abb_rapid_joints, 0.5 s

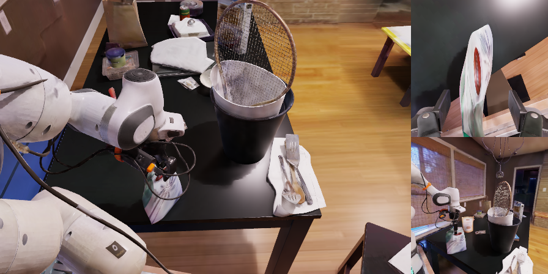R joints -21 -34 20 -170 17 137 8, 305 -24 180, 0 0 -100, -40 -91 0, 68. Camera -227 -269 903, 69 13 -71, 19 -98 0
MoveAbsJ [-21.2,-34.3,20.4,-170.5,16.8,137.2,8.4], vmax, fine, tool0;
g_MoveTo 67.8;

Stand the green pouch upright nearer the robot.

MoveAbsJ [-21.3,-32.9,20.8,-170.3,17.0,138.6,7.7], vmax, fine, tool0;
g_MoveTo 0.2;
